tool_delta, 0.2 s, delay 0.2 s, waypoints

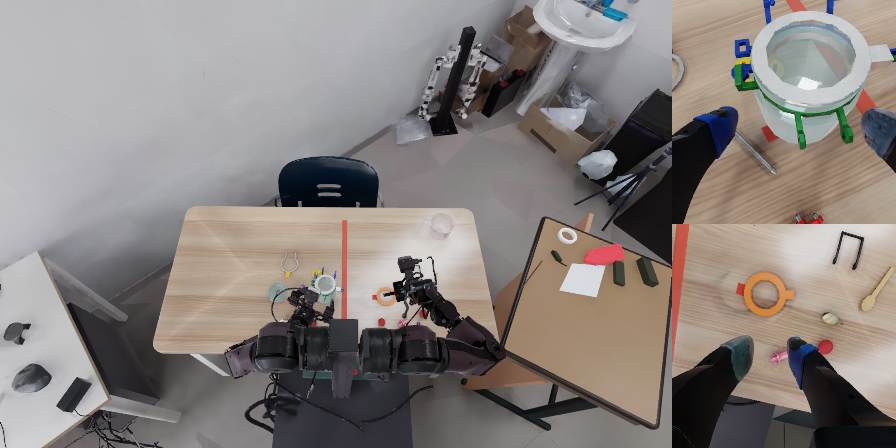R 219 1153 449, -10 91 40, 97 0 23, 24. L -55 1277 473, 37 49 79, 90 1 -43, 89. Camera 1337, 0 86 51, 100 0 0

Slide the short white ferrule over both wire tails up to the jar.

R500500500500500500501 L500503522500499500501
